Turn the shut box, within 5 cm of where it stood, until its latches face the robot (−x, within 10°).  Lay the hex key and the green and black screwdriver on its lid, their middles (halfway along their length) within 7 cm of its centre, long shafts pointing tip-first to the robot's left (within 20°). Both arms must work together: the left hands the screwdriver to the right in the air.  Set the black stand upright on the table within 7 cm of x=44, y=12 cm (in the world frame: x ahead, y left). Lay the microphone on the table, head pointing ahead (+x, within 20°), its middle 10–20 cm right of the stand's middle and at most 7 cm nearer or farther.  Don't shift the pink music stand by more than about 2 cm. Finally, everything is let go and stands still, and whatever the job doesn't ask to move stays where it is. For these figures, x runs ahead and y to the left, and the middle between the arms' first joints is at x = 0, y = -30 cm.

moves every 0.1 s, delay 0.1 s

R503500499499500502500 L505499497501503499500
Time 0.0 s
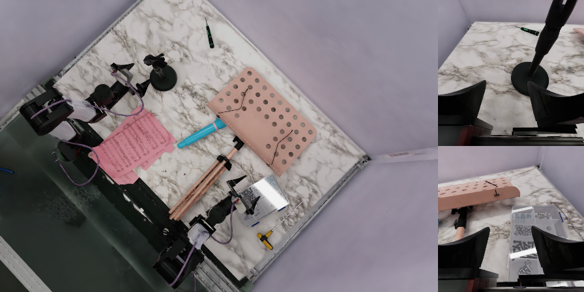C586 R531827236582513555555505417088 L423832351564516576576503435087

R505501499497500504500 L511498494501506498500
R513500498494500509489 L523495487503512496487
R522495498493500512489 L536490480505519493487
R531491499490500517481 L546485484506520491478
R532497499487500522488 L551480492507519490487
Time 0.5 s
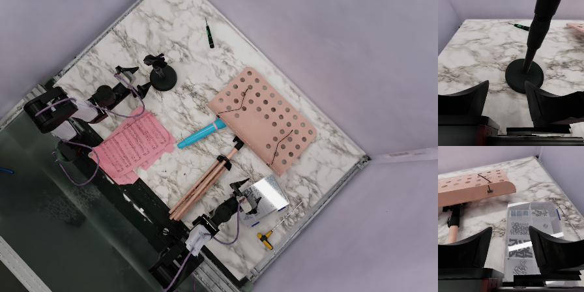C586 R537827234582524552553504415074 L428836346571518568568502427072

R530508496482499529479 L549477505507513491482
R527515493480498533486 L544478511506509492490
R527520489478498536477 L532484510505505495490
R525525487476498538486 L524489508504504497500
R522524485475497539477 L515495503502503499460
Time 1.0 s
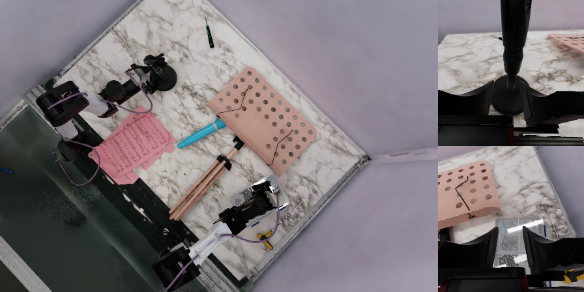C586 R554825234570557543550504413041 L441831350578509562562500422051

R520520484476497538486 L511496500502503499460
R516516483477497537479 L508497499502503500460
R513514481478498535488 L506497501502501500482
R507512481480498533485 L506497501501501499483
R504509481481498531492 L506497501501501499483
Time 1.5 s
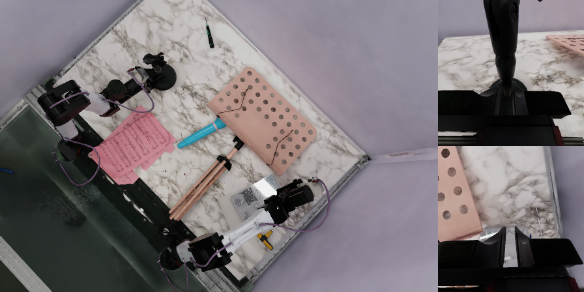C586 R570830232543587525549501413014 L443830350579509561561501421018

R500511480483499528486 L506497501
R499512480484499526492 L506498501
R493523480488499520500 L506498501
R490531481491499515500 L506498501
R485529482493499511500 L506492501502501497490
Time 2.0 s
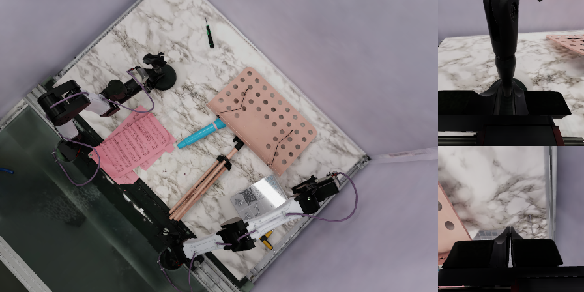C586 R575837230520597513549501413000 L443830350579509561561502421018

R491522487496499506500 L506487501503501496490
R489516486497500503500 L505472500506501491490
R485513483498501502500 L505457500510501487490
R481504476499505500500 L505439500511501485490
R483488473501509496500 L505421500512501484490
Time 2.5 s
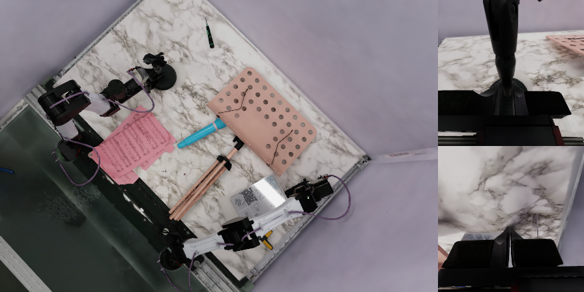C586 R569846226514599509549502413000 L443830350579509561561502421018

R478489468500513497500 L495410511512497484490
R476490466500516497500 L487401522513494483490
R475489468499517497500 L473415538513489484490
R475489471499517497500 L463434552512484486490
R481489477499514498500 L457449559511482488490
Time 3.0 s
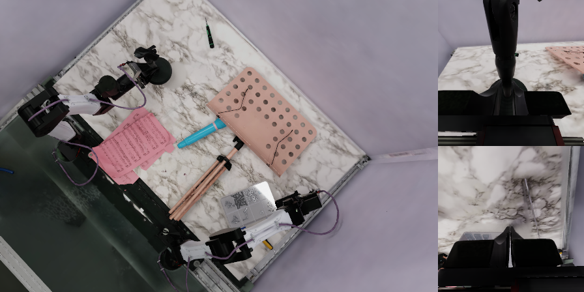C586 R558846215515599507535501406000 L436816357574504567567501425018

R487489482500512498500 L456453559511482489490
R495483489500508498500 L458449558513482488490
R499478492499506498500 L459445559515482488490
R502462495499504498500 L466450554516485488490
R505447497499503498500 L471456548516487489490
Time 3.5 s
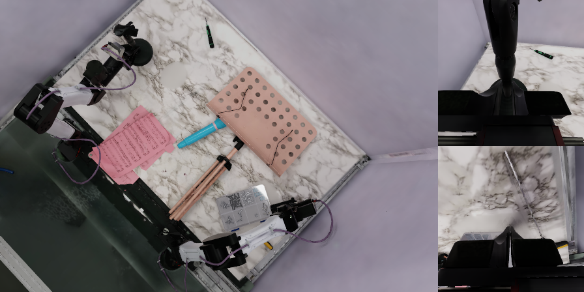C586 R555846212515599506528501404000 L416818376556508583583502444018

R500438512500506491500 L483461533517492490490
R490439526501510485500 L494458521518496489490
R471454542501515480500 L502446515521498488490
R461467557502518476500 L505436513522499486490
R463481559503520473500 L504433512523499486490
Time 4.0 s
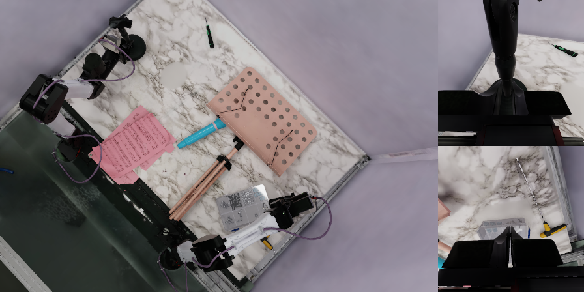C586 R549830223529596505521498402000 L411826382550513586586502450018

R473487555504523472500 L504435511522499487490
R487496542505522475500 L504437511521499488490
R495501533505519479500 L504439511520499488490
R503501517504516485500 L504440510520500488490
R506500509503512489500 L504440510520500488490
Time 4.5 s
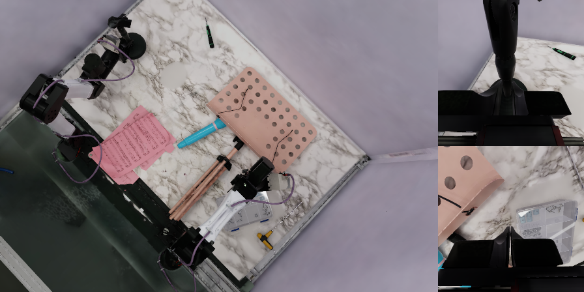C586 R536833242549587501508497400000 L411825382550511586586502450018

R509497503502509492500 L504440510520500488490
R507499498500506494500 L503440511520499488490
R506499496499505496500 L503440511519499488490
R504500495498504497500 L503442510519499489490
R504499495498503497500 L503444510518499489490
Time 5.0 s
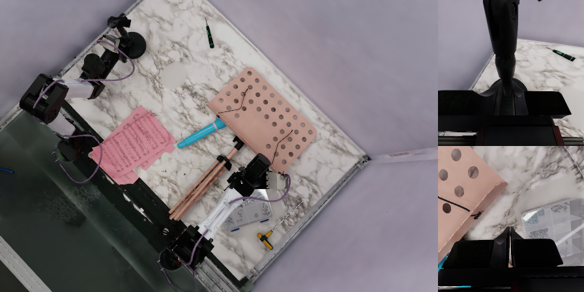C586 R537832244553585501502500400000 L411824382550509586586502450018

R504499495498503497500 L503444510518499489490
R504499495498503497500 L503444510518499489490
R503500495498503498500 L503444510518499489490
R503500495498503498500 L503444510518499489490
R503500495498503498500 L503444510518500489490
R503500495498502498500 L504444510518500489490
R503500495498502498500 L503446509518500490490
R503500495498502498500 L501450507516499490490
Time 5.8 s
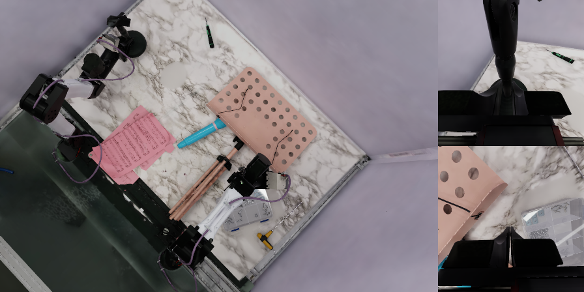C586 R538832244554584501501501400000 L412822383550506586586502450018

R503500495498502498500 L501453506515499491490
R502500495497502498500 L501454506515499491490
R502500495498502498500 L501454506515499491490
R502500496498502498500 L501455506515500491490
R502500496498502498500 L501454506515500491490
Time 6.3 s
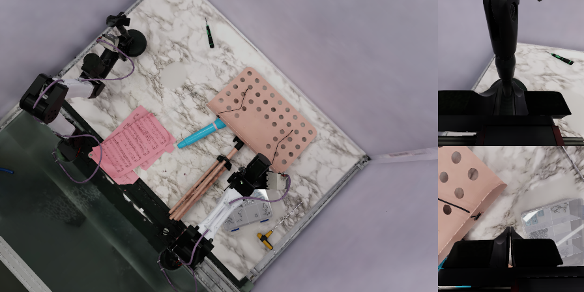C586 R538832244554584501501500400000 L412821383550506586586502450018

R502499496498502498500 L501454506515500491490
R502499496498502498500 L501455506515499491490
R502499496 L501455506515499491490
R502499496 L501455506515499491490
R502499497 L501455506515499491490
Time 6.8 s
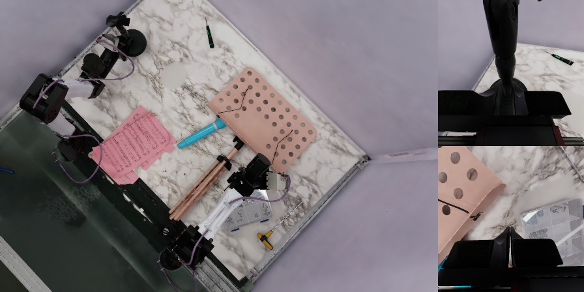C586 R538832243554584500501500400000 L412821383550505586586502450018

R502500497 L501456506514500491490
R501500498 L501457505514500492490
L501460505513500492490
L500461505513499493490
L500461505513499493490
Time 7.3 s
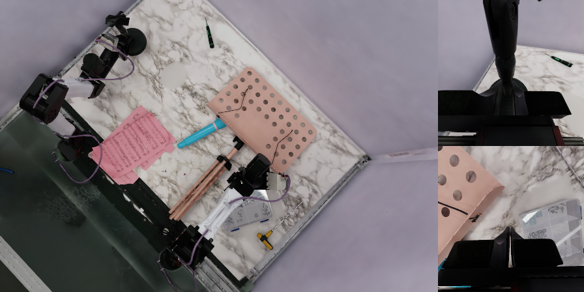C586 R539832243555583499500499400000 L412820383550504586586502450018

R499502498500504502500 L500464505512499493490
R498503497500507505500 L501466504512500493490
R495507494501515511500 L501472504512500493490
R494508492501522516500 L501478504511500493490
R494516495503521515500 L500487504511499493490
R494525494503519513500 L500496504509499494490
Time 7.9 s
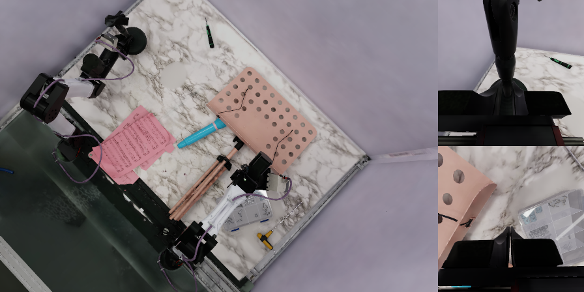C586 R538835242547588491484498401000 L413820384550501586586502450018

R492526492502512510500 L499500503507499496490
R494522492502507507500 L499500501505500497490
R499514485502503505500 L498499501504500498490
R506508479502502504500 L498500501503500498490
R514503474503501503500 L498504501502499499490
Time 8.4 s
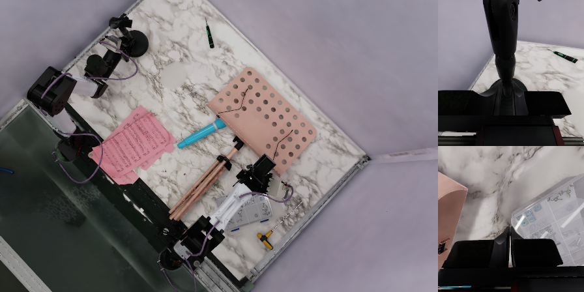C586 R537843238540590486474497403000 L413827384550505586586502450018

R519500470 L498506502501499499490
R518497467502498501500 L498503502501499499490
R516494467502497501500 L499500502
R512492475502496500500 L499501502502500499540
R508492481502495501500 L499501502502500499540
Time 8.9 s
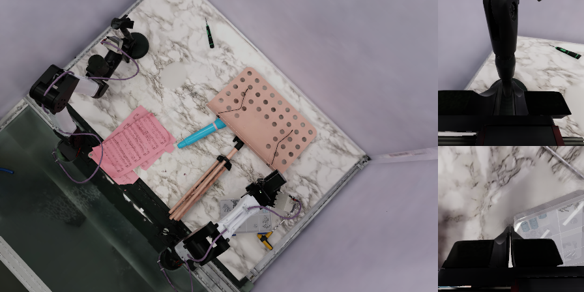C586 R544846226538591485470497405000 L413830384550507586586502450019

R503486491502495501500 L498501501501499499540
R500479498502496501500 L496512498497499502508
R498460503502496500500 L495520496494499503500
R497442506502496500500 L495522496494500504500
R483439490502490499500 L492521490494500504500
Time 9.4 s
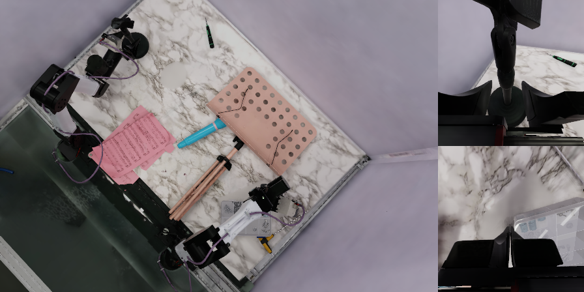C586 R545842223537592485472496404000 L414825386550500586586502450061

R467446472503484499500 L489519484494499504500
R447465450501478501500 L481516467493500504500
R438481439500474503500 L475512451492500505500
R440491438500472503500 L495507438490504508500
R443494443501469502500 L519506434488507511500
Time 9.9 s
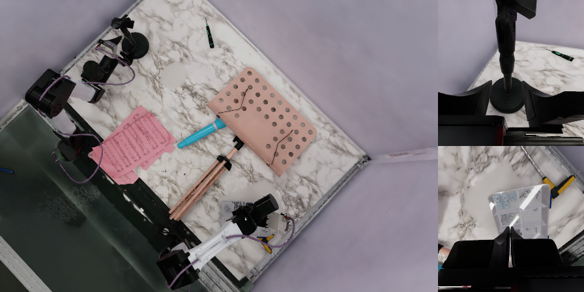C586 R528829205540591493489497401000 L408823376550500587587502450061

R447495448503468501500 L542518431482510516500
R449495451503468501500 L547537428476510523500
R454506460502472502500 L542551432473507529500
R458516469501475504500 L539552435473506531500
R468521484501480505500 L536551436474505532500
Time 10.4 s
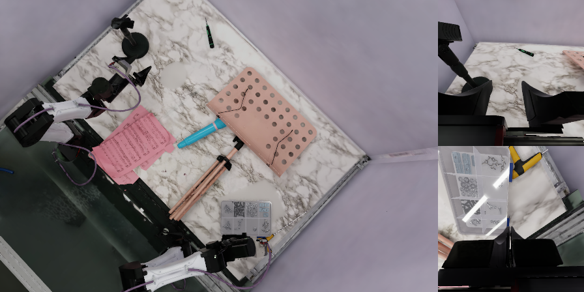C586 R511829183543590502512497401000 L434814350566513574574503433061

R478519494502484504500 L533550435475505532500
R489509503503488502500 L531548435477506533500
R495503506504491500500 L530549435478506533500
R499499506504493499500 L529552435479507535500
R500499506504495499500 L527551434480507535500
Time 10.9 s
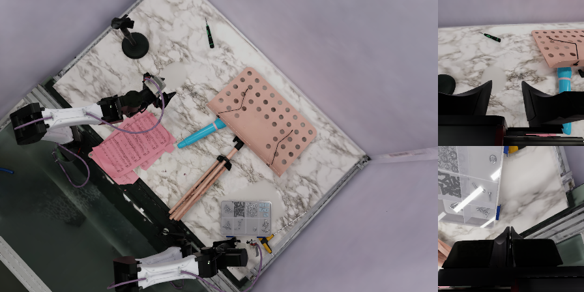C586 R506833179539592505522497402000 L458814326571540558562501422061

R500499506504495500500 L526548434481508534500
R500499506504496500500 L525545434482508534500
R500499506504496500500 L521546437484508533500
R499499506504496500500 L518549438485509532500
R500499506504497500500 L505559448488506529500
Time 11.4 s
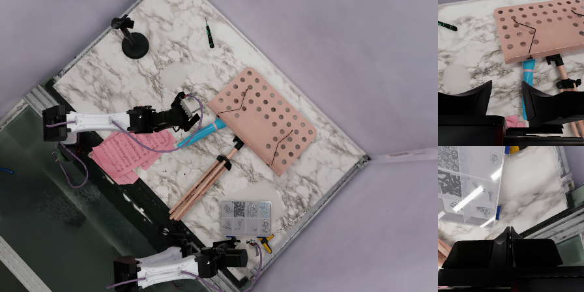C586 R506833179539592506523497403000 L481815303568562539551498414061

R500499506504497500500 L496567459491504526500
R500499506504497500500 L485565473494501522500
R500499506504497500500 L482557483496500518500
R500499506504497500500 L481541490498500514500
R500499506504497500500 L482530492499500512500
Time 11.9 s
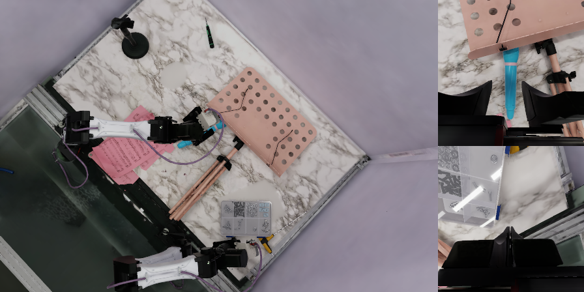C586 R506833179539592506523497403000 L485827294561572532548499412061

R499499506504497500500 L482528493499500512500
R500499506503497500500 L482528493499500512500
R500499504503498500500 L482528493499500512500
R500499503 L481528494499501512500
R500499503 L481528494500501512500
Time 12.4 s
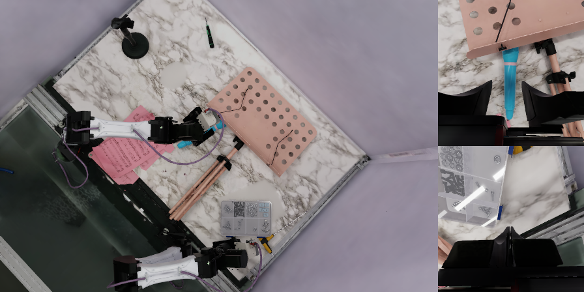C586 R506833180539592509524499403000 L485827293561572532548498413061

R500499503 L481528494500501512500
R500499503 L481528494500501512500
R500499502 L481528494500501512500
R500499502 L481528494500501512500
R500499502 L482528495500501512500
R500499502 L483524497500500510500
R500499502 L486518499500500508500
